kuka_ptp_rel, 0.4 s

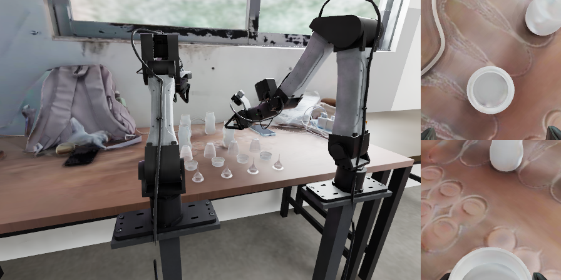R joints 14 98 40 28 -29 -16, 392 -43 99, 60 66 -45, 74 -67 0, 41. L joints -5 138 145 -72 18 32, 547 131 179, 38 -34 -86, -66 -75 0, 57. Camera -369 230 324, 91 -23 -34, -24 -97 0

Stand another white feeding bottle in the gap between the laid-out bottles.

R: PTP_REL {A1 -0.02, A2 -2.34, A3 0.48, A4 -1.09, A5 -0.12, A6 0.10}
R: GRIP(63.4)
L: PTP_REL {A1 -2.05, A2 -1.50, A3 -17.07, A4 17.55, A5 -3.69, A6 -7.30}
L: GRIP(56.8)
